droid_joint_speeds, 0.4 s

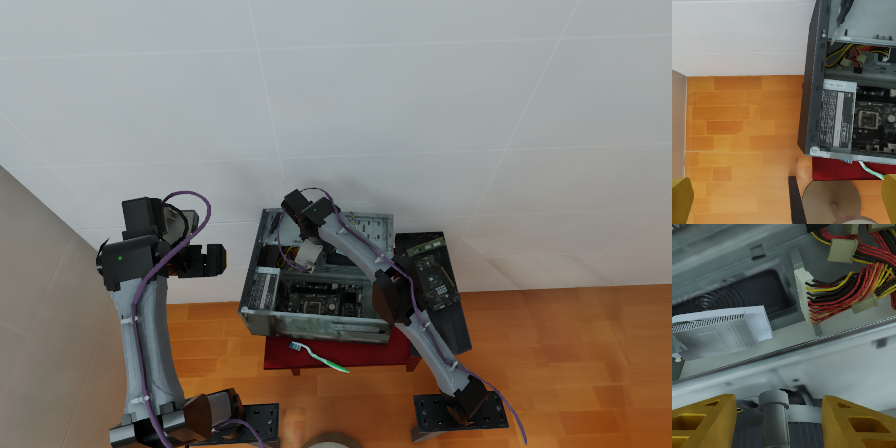R joints 40 147 144 -73 16 -113, 448 44 203, 36 -7 -93, 46 88 11, 37. L joints 12 76 98 -83 7 11, 274 308 428, 48 -2 -88, -1 -100 2, 93. Camera -118 16 1108, 57 -1 -82, -5 -100 -2

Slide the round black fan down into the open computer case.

[0.00, 0.01, 0.01, -0.01, 0.00, 0.00, 0.63, 0.00, 0.00, 0.00, 0.00, 0.00, 0.00, 0.00]
